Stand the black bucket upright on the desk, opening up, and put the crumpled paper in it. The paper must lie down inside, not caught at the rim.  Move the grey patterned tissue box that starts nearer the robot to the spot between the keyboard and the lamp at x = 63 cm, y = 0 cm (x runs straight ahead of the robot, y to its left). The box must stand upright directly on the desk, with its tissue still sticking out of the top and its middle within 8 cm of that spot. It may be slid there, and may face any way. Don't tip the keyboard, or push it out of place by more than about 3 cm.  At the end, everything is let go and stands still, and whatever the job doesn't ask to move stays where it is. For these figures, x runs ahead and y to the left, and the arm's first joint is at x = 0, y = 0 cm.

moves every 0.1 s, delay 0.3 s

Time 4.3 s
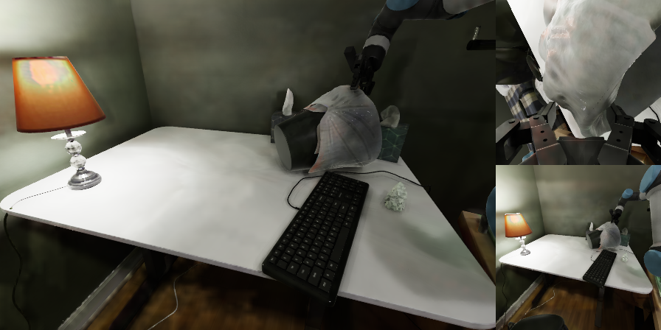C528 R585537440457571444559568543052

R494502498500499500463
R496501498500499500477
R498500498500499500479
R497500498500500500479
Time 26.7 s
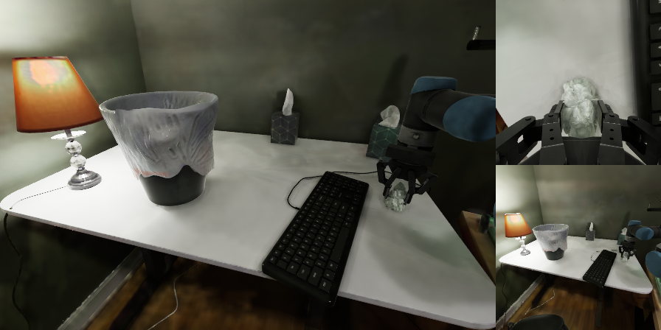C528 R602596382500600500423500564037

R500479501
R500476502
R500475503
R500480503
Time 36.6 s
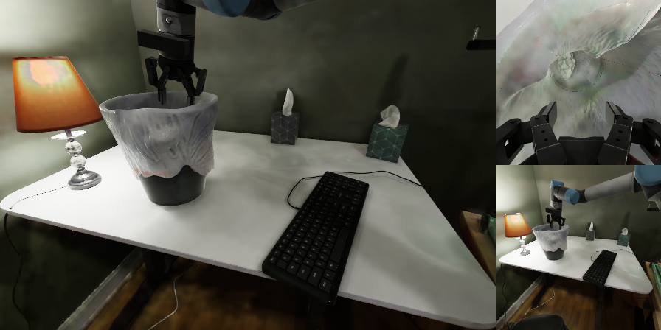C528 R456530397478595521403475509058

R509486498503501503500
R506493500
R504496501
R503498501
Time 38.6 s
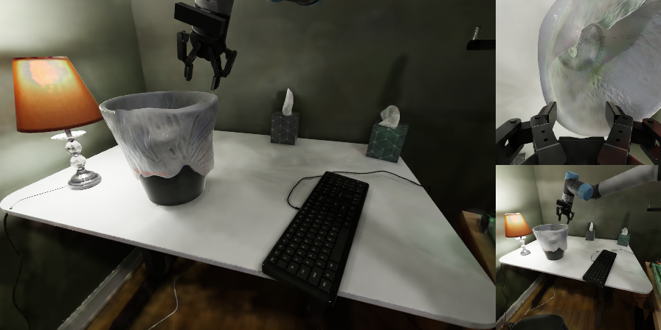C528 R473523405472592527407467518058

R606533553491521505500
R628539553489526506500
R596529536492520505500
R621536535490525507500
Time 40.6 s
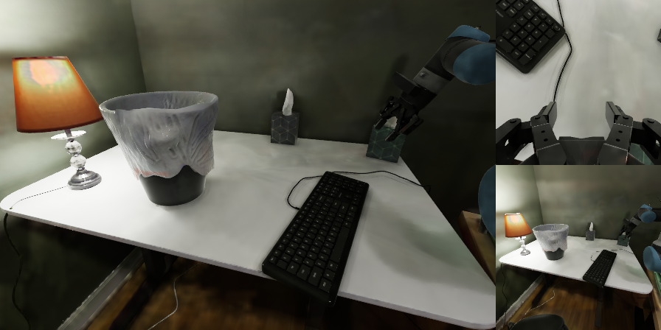C528 R610566426464590525492471595058

R539517461499523511500
R526512472500517508500
R516508482500511505500
R508505490500506503500
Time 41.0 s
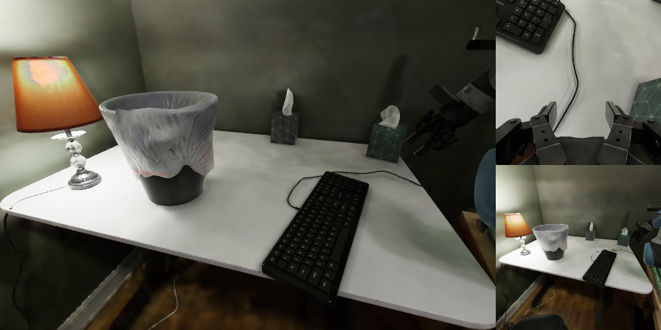C528 R629573412461586534524474594058

R504502495500503501500
R501501498
hold
hold
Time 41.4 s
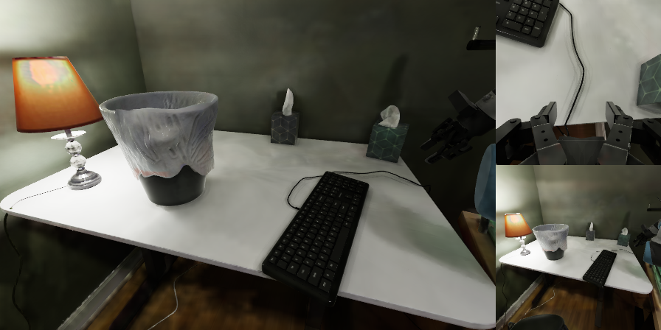C528 R632574408460584537533475591058

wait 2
R503500505499500501500
R512501519497503503500
R524503541494506506500
R537508565491509509500
R546517586488512511500
R551527601485514513500
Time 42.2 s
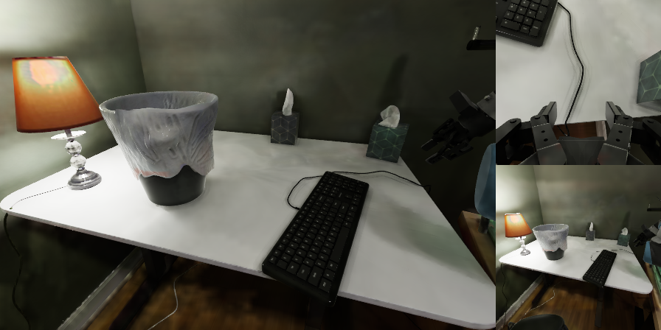C528 R634575410460584537535477591058

R551538607484515513500
R546546603483515512500
R538548591485514511500
R527542570488511508500
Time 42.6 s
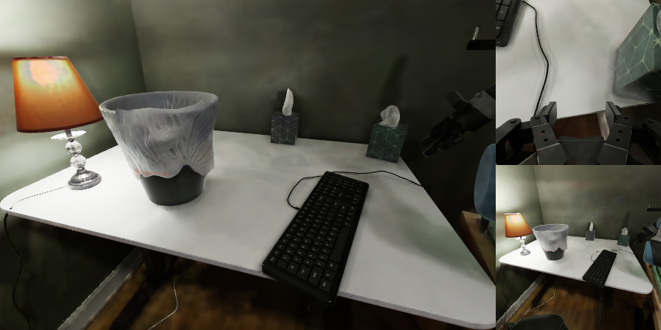C528 R644577427457584533544488589058

R516530546492507506500
R508519527495504503500
R503511514497502502500
R501506507
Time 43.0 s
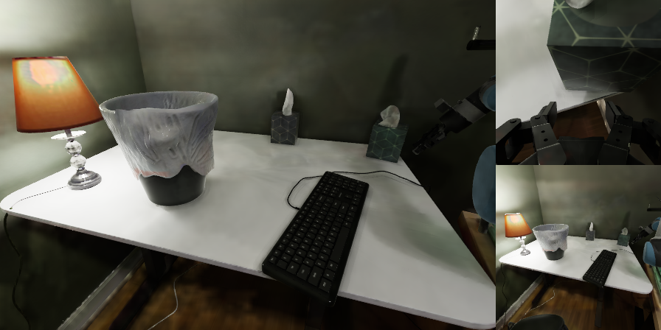C528 R655589450453583528556504583058

R500504504
R499503503
R499502502
hold
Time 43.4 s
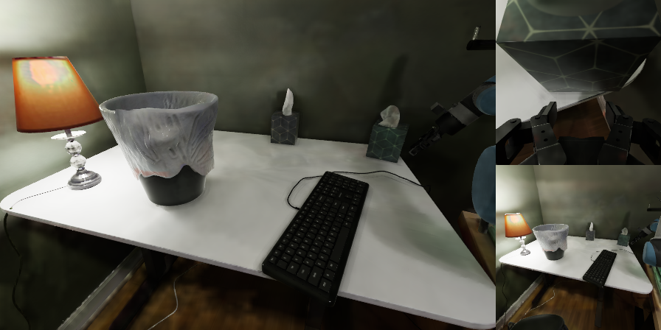C528 R656591454452583527557506582058

hold
hold
hold
hold
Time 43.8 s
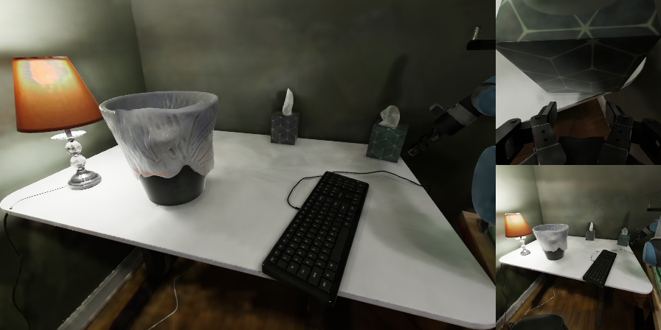C528 R655591454451583527557507582058

R495499503
R490499506501501500500
R488499508
R486499509
R486500509
R486500512502496499500
R485500514503490497500
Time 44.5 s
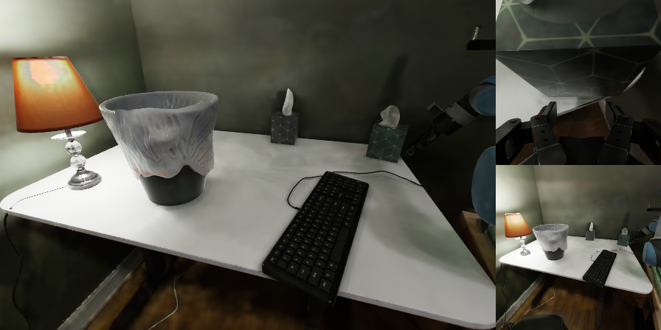C528 R654591455452583527557507582058

R486500516505487496500
R485500516506484496500
R485500517507482496500
R484500516507482496500
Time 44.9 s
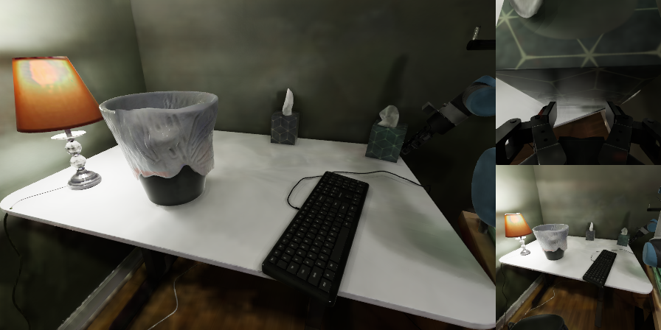C528 R650591458452583527555505583058

R483500516507481496500
R482501516507481496500
R481501515507481497500
R485501512506486497500
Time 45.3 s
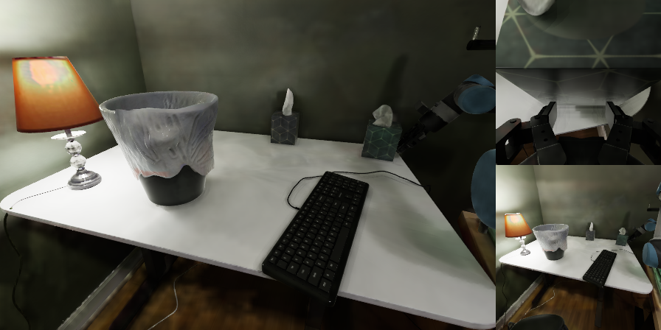C528 R647591462451584524543499590058

R484500511506486498500
R483500510507487498500
R481500510507486498500
R482500509507487498500
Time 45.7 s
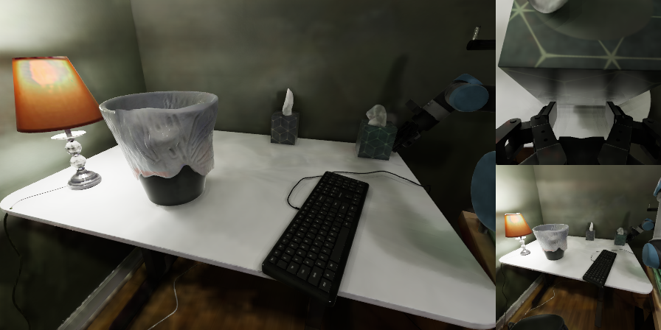C528 R642591466450584522528492596058

R481500509507487499500
R480500508507487499500
R478500508507487499500
R477500508507486499500
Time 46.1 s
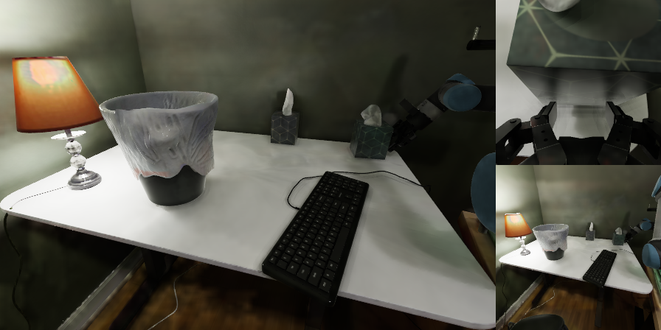C528 R638591468449583521517486598058

R476500507507487499500
R476500506507487499500
R475500505507488500500
R475500505507488500500
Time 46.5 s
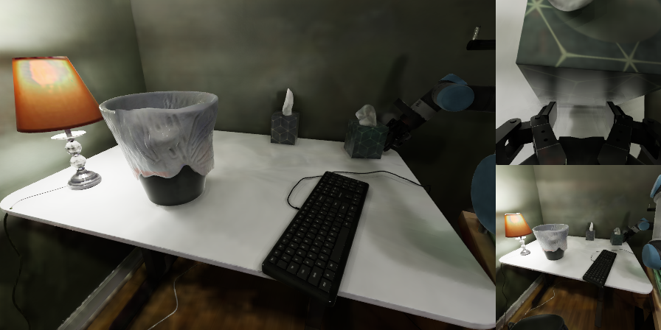C528 R633591470447583520506480598058

R477500504507489500500
R477500504506489500500
R477500503506490500500
R476500502506490500500
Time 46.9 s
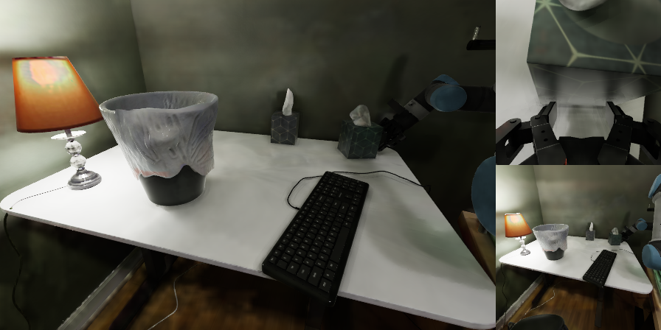C528 R627591471445582519496475597058

R476500502506490501500
R475500502506490501500
R479500501505492501500
R479500500505492501500
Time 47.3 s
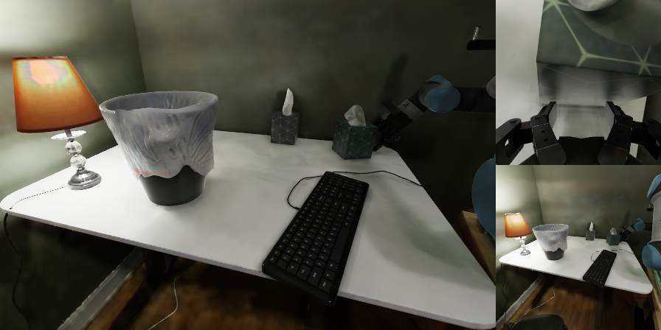C528 R621591471444581518488470595058

R479499500504492500500
R477500499504492500500
R476500498504492500500
R475500498504492501500
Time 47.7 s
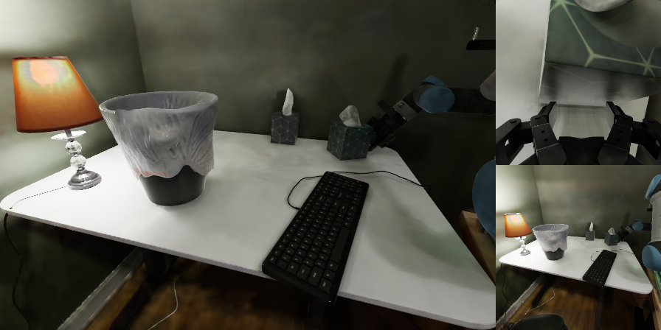C528 R616591472442580517481466592058

R478500498503493501500
R478501497503493501500
R477501496502493501500
R477501495502493501500
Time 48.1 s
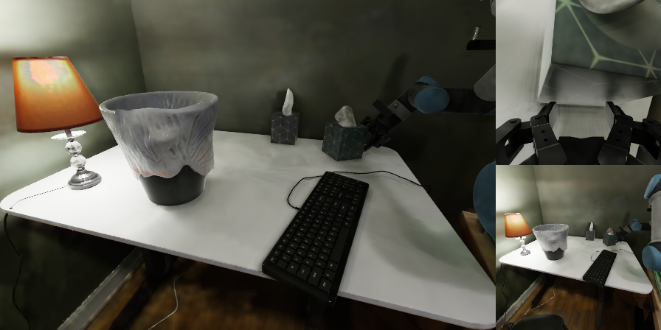C528 R610591471441579516475463590058

R476501494502493501500
R475501494502493501500
R478501495502494501500
R478501494501494501500
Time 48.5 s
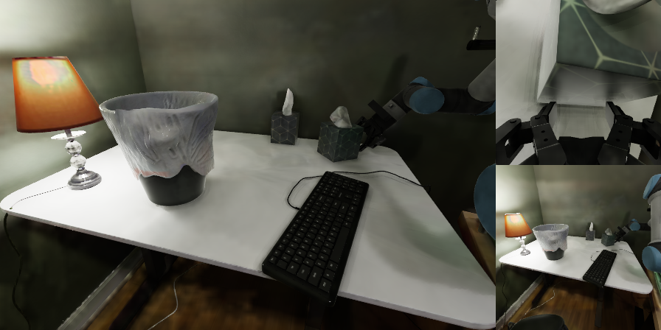C528 R605591471439578514471461587058

R478501493501494501500
R477501492501494500500
R476501492501494500500
R475501491501494500500
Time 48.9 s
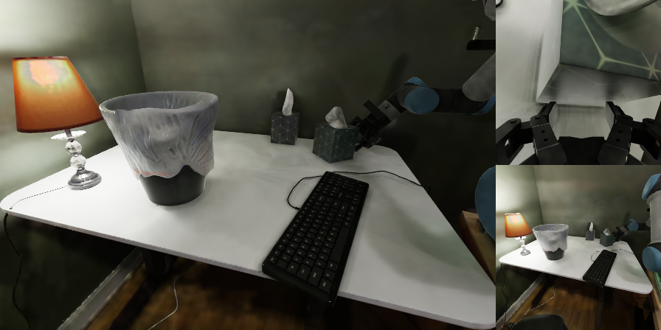C528 R600591470438578513467460585058

R478501492500495500500
R478501491500495500500
R479500491500495500500
R478500490500495500500
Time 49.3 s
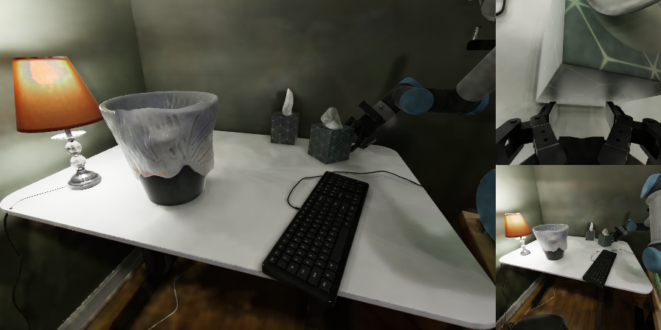C528 R594591468438578510462459583058

R477500490500495500500
R477499490500495500500
R479499491500496500500
R479498490500496500500
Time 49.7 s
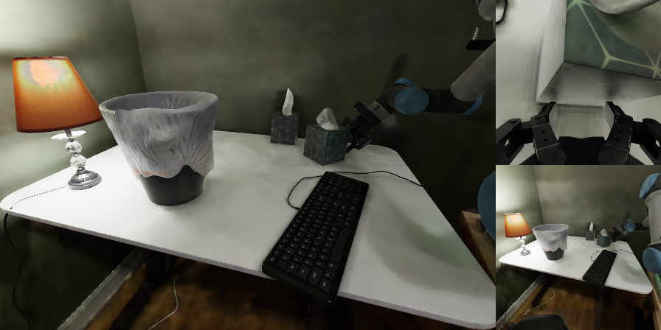C528 R589592466437578507459459581058

R479498490499496500500
R479498489499496500500
R478498489499495500500
R478498489499495500500
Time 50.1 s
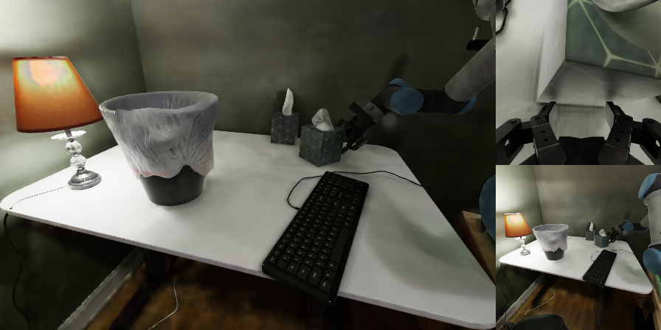C528 R584592464437577505456459580058

R480498490500496500500
R480498490500496500500
R480497490500496499500
R479497489499496499500
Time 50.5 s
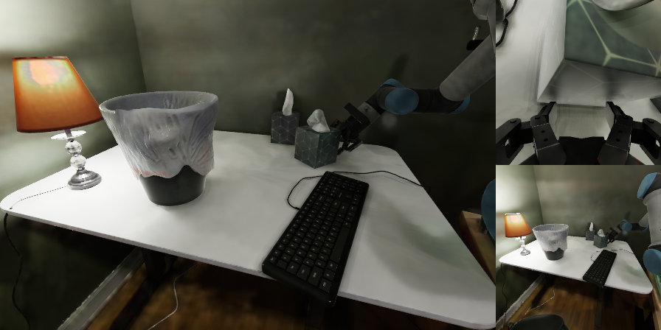C528 R579592462437577502453460579058

R478497488499496499500
R478497488499496499500
R481497489499496499500
R481498489499496499500
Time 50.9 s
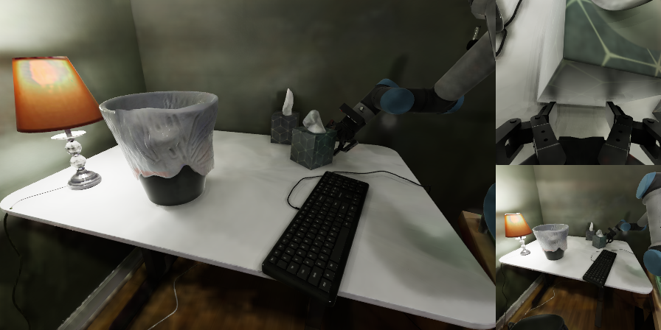C528 R575592460437578500451460578058

R481498489499496499500
R480498488499496500500
R479497488499496500500
R478497488499496500500
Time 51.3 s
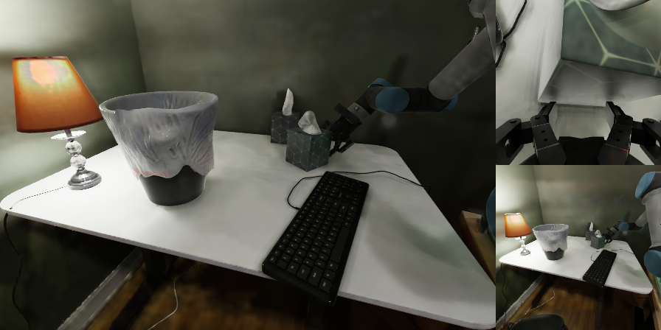C528 R569592457438578496448462576058

R481497489499497499500
R481497489499497499500
R481497488499496499500
R480497488499496499500
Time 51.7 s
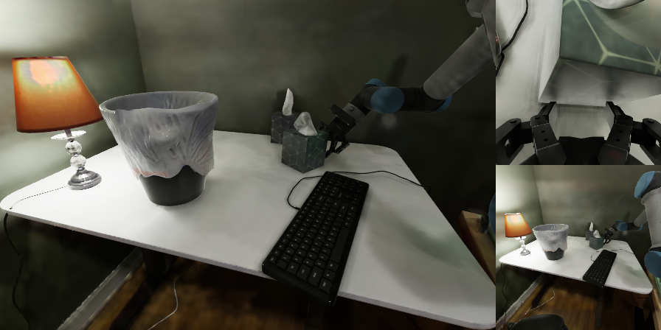C528 R564592454438578493445463575058

R480497487499496499500
R479497487499496499500
R482496489499496499500
R482496489499496500500
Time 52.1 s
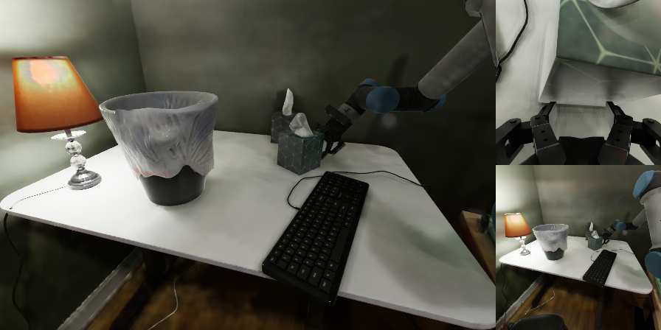C528 R560592452439578491443464574058

R482496488500496500500
R481496488500496500500
R480496487500496499500
R479497486499496499500
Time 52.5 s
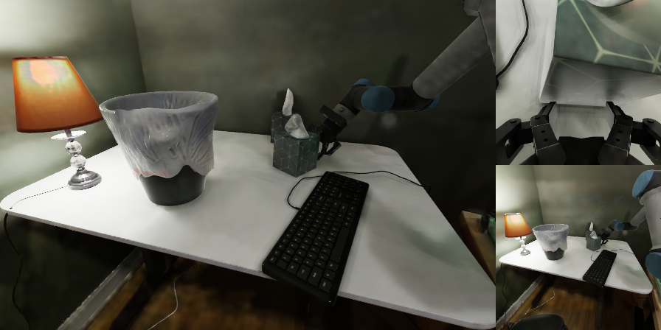C528 R555592448440579487440466572058

R482497487499496499500
R482497487499496499500
R482497487499496500500
R481497487500496500500
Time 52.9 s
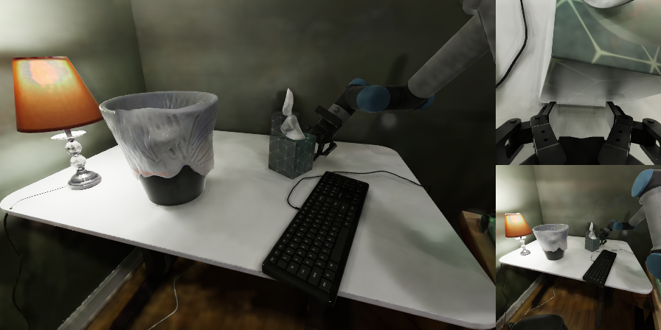C528 R551592446440579485438466570058

R481496487500496500500
R480496486500496500500
R483496487500496500500
R483497486499496499500
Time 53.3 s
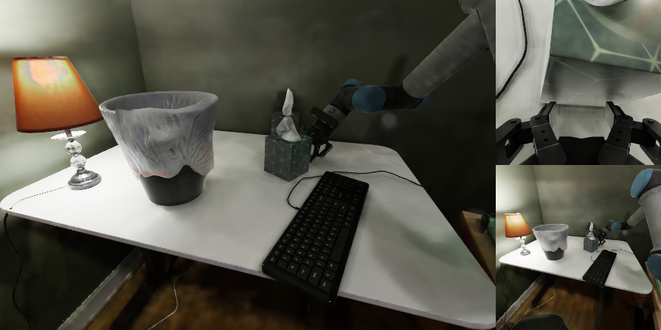C528 R546592442441579482435467569058

R483497485499496499500
R482497485499496499500
R481497485499495500500
R481497485499495500500
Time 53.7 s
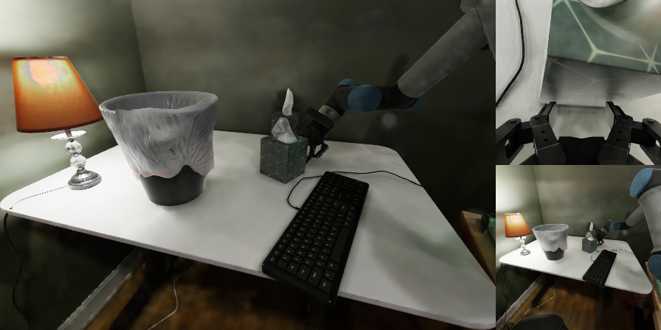C528 R542592439442579480433468567058

R483497487500496500500
R484497486500496500500
R483497486500496500500
R483497485500496500500
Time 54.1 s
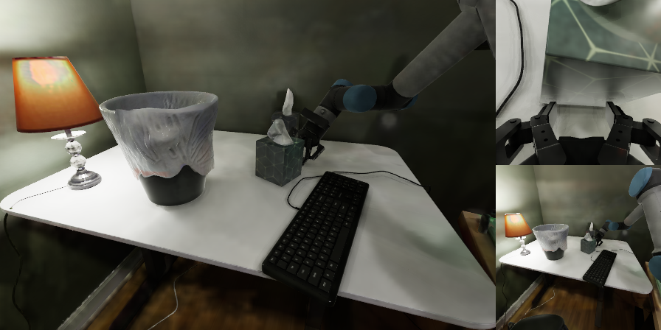C528 R538592436443579477430469565058

R483497483499495500500
R482497483499495500500
R485497484499496500500
R484497484500496500500
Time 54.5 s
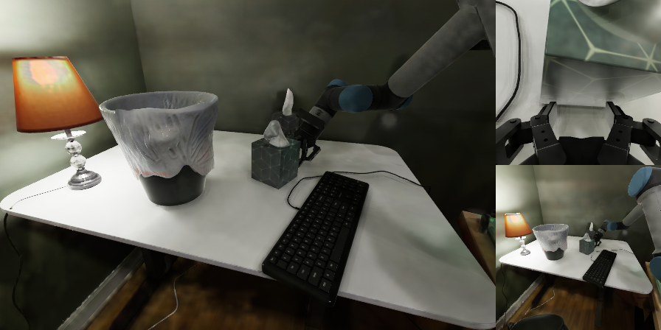C528 R533592432444579474428469562058

R484497485500496500500
R484497483500496500500
R484497482500496499500
R484497481500495499500
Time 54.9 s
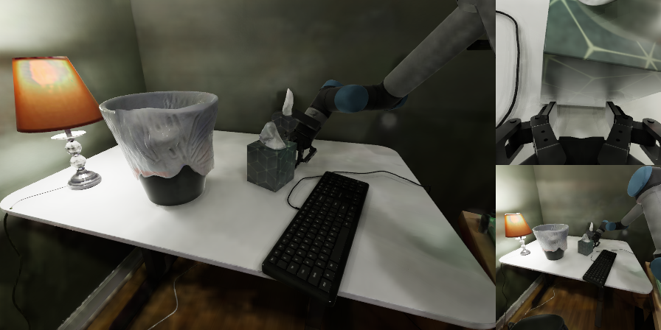C528 R530592429445579472426470560058

R486498483500496499500
R486498483499496500500
R486498482499496500500
R485498481499496500500
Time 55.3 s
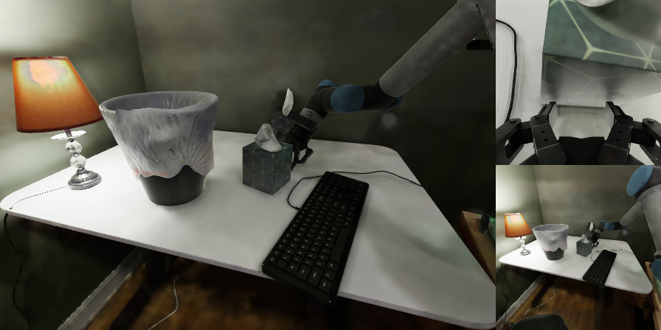C528 R525592424447579469423470557058

R485498480499496500500
R484497480499496500500
R486497482500496500500
R486497482500496500500
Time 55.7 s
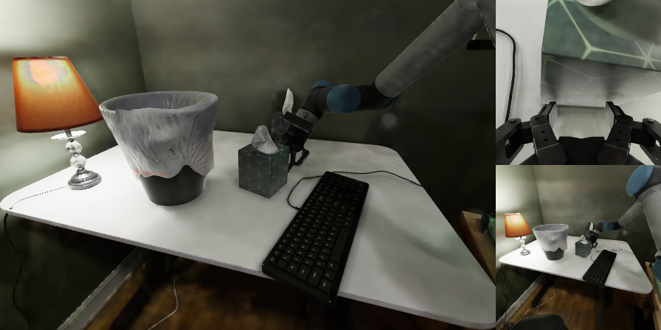C528 R522592420448579467422471555058

R486498481500496500500
R486498480499496500500
R486498479499496500500
R486498479499496500500
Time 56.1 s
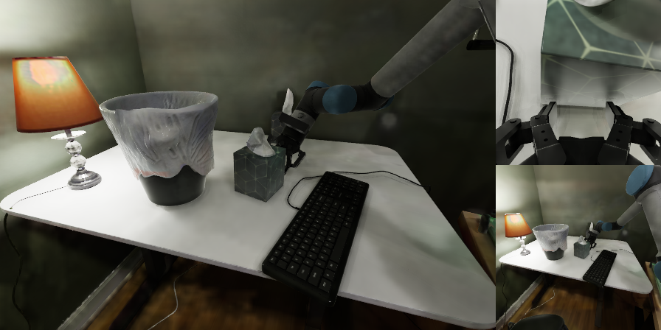C528 R519592417449579465420471553058

R488498481499497500500
R488498481500497500500
R488497480500496500500
R487497479500496500500
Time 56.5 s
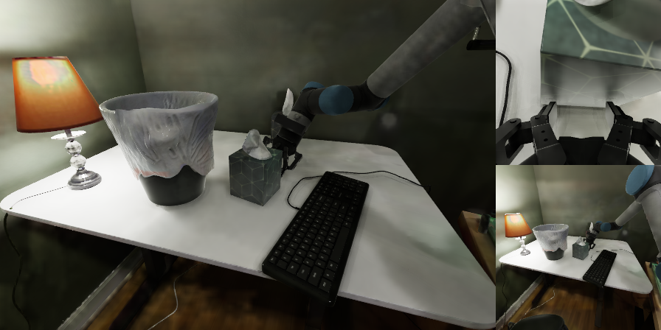C528 R515592411450578463418472550058

R487497479499496500500
R487498478499496500500
R489498481499497500500
R489498480499497500500
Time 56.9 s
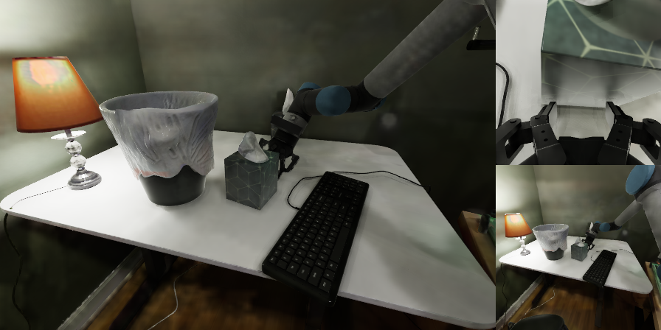C528 R512592407451578461417472548058

R489498480500497501500
R488498479500496501500
R488497478500496501500
R488497478500496500500
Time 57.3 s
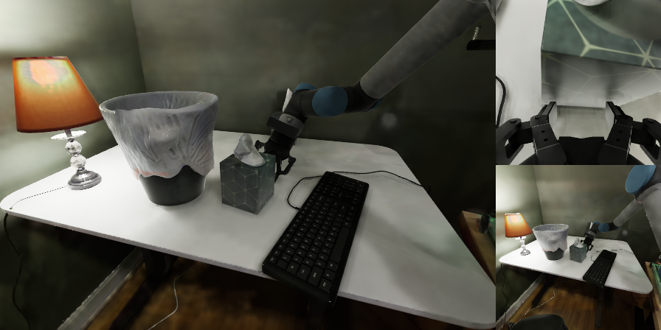C528 R509592402453578459415473546058

R489497480499497500500
R490497480499497500500
R490498479499497500500
R490498478499496500500
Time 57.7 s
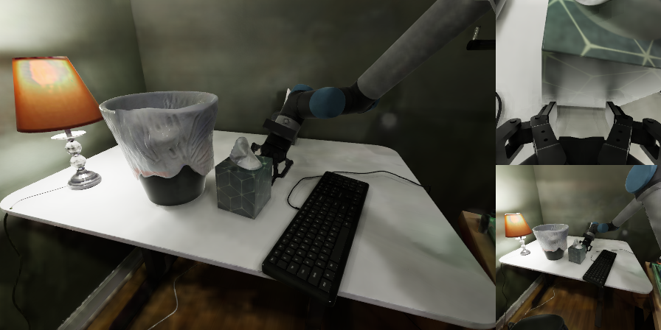C528 R506592398454578457414473543058

R489498477500496500500
R489498477500496500500
R490498479500497500500
R495496490
